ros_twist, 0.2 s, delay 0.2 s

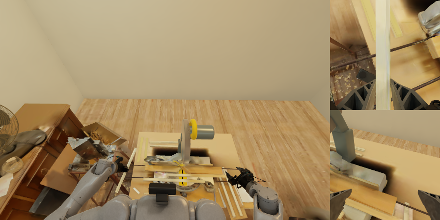R 249 -419 299, 76 25 -60, 33 -94 2, 78. L 299 296 144, 34 -29 -89, -33 -93 17, 16. Camera -80 -26 1239, 66 4 -75, 3 -100 -2

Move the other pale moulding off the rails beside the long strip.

right_twist: {linear: {x: 0.000, y: 0.000, z: 0.000}, angular: {x: 0.00, y: 0.00, z: 0.00}}
right_gripper: {position: 0.078}
left_twist: {linear: {x: -0.068, y: -0.025, z: 0.082}, angular: {x: 0.19, y: -0.07, z: -0.66}}
left_gripper: {position: 0.000}
